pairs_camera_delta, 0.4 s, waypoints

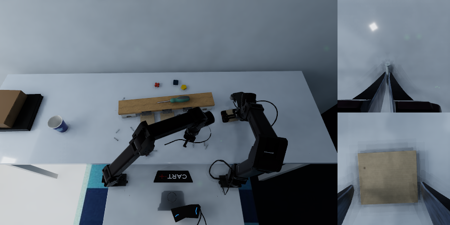R 355 19 1016, -7 11 99, 98 -16 9, 88. L 115 136 976, -4 48 88, 50 -75 44, 4. Camera 933, -1 -49 -87

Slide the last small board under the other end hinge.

R: position x=+1 y=+5 z=+12 rotation rx=+0.3 ry=-0.1 rz=-0.3 | L: position x=+2 y=-13 z=-27 rotation rx=+0.0 ry=-0.1 rz=+0.2 grip=-4
